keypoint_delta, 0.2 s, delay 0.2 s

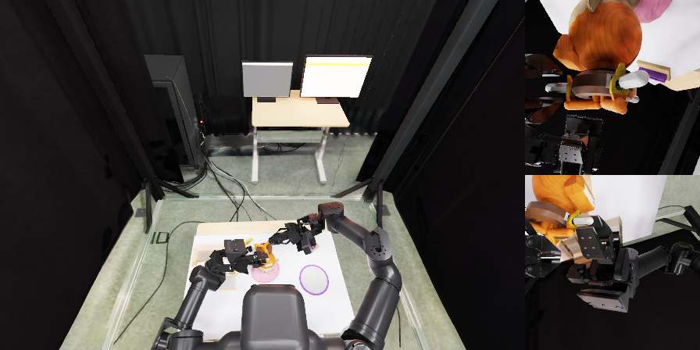R 63 950 481, -89 41 -17, -45 -85 28, 0. L 30 1005 422, 96 24 16, 14 -87 47, 26. Camera 1211, 2 73 68, 100 -2 0

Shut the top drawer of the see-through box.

R508495503499499501499499501 L485494493500505498501497503
